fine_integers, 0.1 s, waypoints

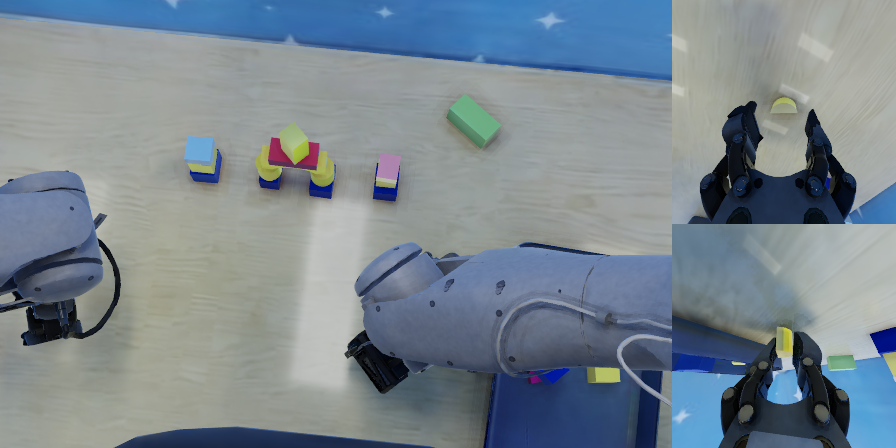R 373 -120 23, 24 -24 -94, 71 70 0, 20. L 288 342 52, -15 31 -94, 90 44 0, 62. Camera 197 -4 1020, 23 3 -97, 14 -99 0
37340,-11965,2271,10810,25952,-1848,2018,28843,34164,5172,-14999,-23991,-2636,6165

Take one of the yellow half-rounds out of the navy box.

37355,-11923,2139,10753,25968,-1836,3486,28782,34185,5255,-14974,-24016,-2621,6258
